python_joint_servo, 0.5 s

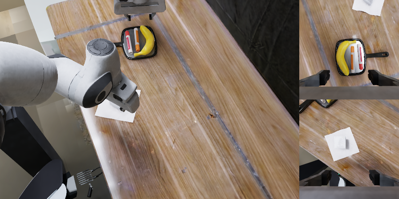R joints 8 8 23 -141 -6 148 46, 410 3 160, 0 0 -100, 57 -82 0, 75. L joints 46 43 -44 -101 37 129 140, 651 337 146, 0 -1 -100, -94 33 0, 76. Camera 318 -509 1042, 21 46 -86, 92 -40 0
right.servo_j([0.137, 0.135, 0.406, -2.464, -0.098, 2.588, 0.804])
right.gripper.move(0.075)
left.servo_j([0.803, 0.747, -0.768, -1.761, 0.639, 2.243, 2.449])
left.gripper.move(0.076)

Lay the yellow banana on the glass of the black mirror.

finish()
